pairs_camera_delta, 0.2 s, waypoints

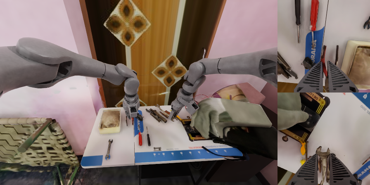R 237 171 785, -13 72 68, -81 32 -49, 38. L -50 171 779, -4 69 73, -98 10 -16, 15. Base. Camera 632, 0 -84 -54

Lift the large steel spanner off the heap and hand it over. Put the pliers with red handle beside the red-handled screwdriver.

R: position x=+0 y=+0 z=+0 grip=-38 | L: position x=-1 y=+3 z=-25 rotation rx=+0.1 ry=+0.5 rz=+0.4 grip=-15 | base forward=+0 left=+0 turn_left=+0.0
